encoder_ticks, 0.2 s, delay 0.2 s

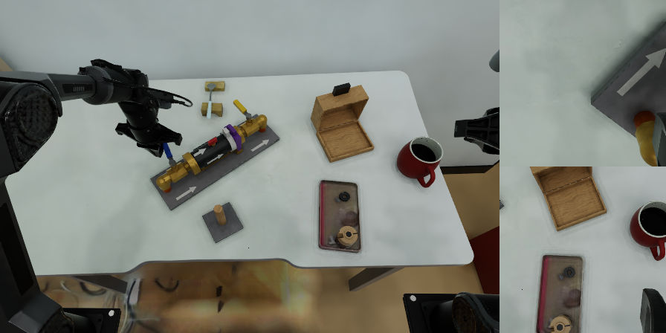R joints -5 50 -45 0 55 -1, 230 -312 365, 55 -1 -83, -8 -100 -4, 12. L joints -10 125 -78 0 45 4, 386 227 109, 0 1 -100, -25 -97 -1, 0. Camera -10 0 728, 48 2 -87, -3 -100 -3
1991,2613,1537,2050,2672,2039,12,1937,3471,1163,2050,2561,2089,0

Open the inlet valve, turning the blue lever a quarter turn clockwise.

1991,2613,1537,2050,2672,2039,11,1869,3506,1086,2047,2597,2008,0
